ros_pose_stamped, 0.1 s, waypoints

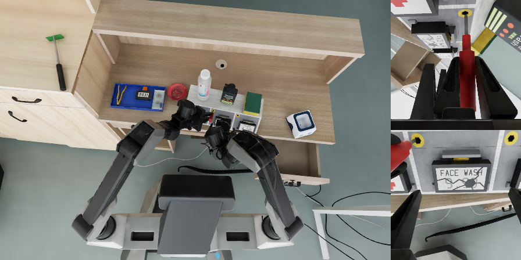R 395 -146 81, 80 -17 -58, -21 -98 0, 93. L 440 -90 109, 40 -77 -50, 62 -18 77, 16. Camera 54 -10 1018, 33 -1 -94, 0 -100 1
right_pose: {position: {x: 0.3954, y: -0.1460, z: 0.0805}, orientation: {x: 0.883, y: -0.093, z: 0.457, w: 0.049}}
right_gripper: {position: 0.0925}
left_pose: {position: {x: 0.4404, y: -0.0901, z: 0.1092}, orientation: {x: 0.767, y: 0.401, z: -0.003, w: 0.501}}
left_gripper: {position: 0.0157}

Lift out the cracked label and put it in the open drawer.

right_pose: {position: {x: 0.3994, y: -0.1460, z: 0.0745}, orientation: {x: 0.884, y: -0.093, z: 0.456, w: 0.049}}
right_gripper: {position: 0.0929}
left_pose: {position: {x: 0.4404, y: -0.0921, z: 0.1072}, orientation: {x: 0.768, y: 0.400, z: -0.005, w: 0.501}}
left_gripper: {position: 0.0000}
